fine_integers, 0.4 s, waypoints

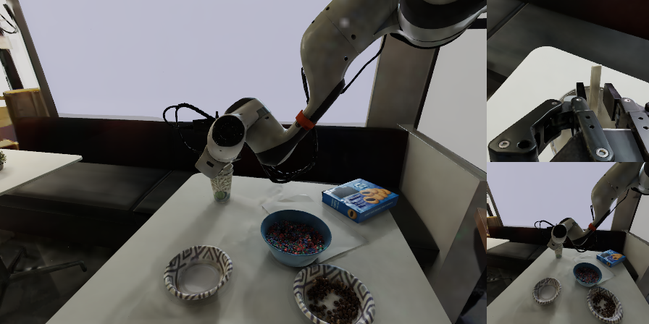R 837 -46 141, 61 -57 -55, -68 -73 0, 25. Camera 320 531 466, 53 -75 -39, -82 -57 -2
83665,-4638,14069,23191,-9158,12500,2531

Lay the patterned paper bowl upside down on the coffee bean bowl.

77054,2172,19344,23373,-11270,11550,2477
